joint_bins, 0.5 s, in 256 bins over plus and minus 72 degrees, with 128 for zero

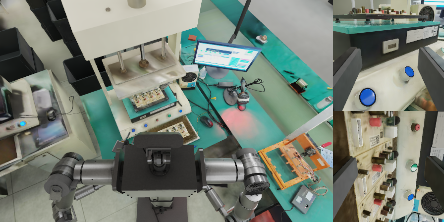R joints 72 -86 -116 -93 -26 4 -68, 306 -72 37, 85 41 -32, 29 13 95, 50. L joints -56 -69 144 -108 -48 -43 60, 343 203 114, 93 -36 7, -36 -93 0, 40. Camera -172 -17 1401, 48 -2 -88, -1 -100 1

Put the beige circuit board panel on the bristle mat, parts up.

115 132 131 111 151 125 149 160 128 128 128 128 128 128 128 127
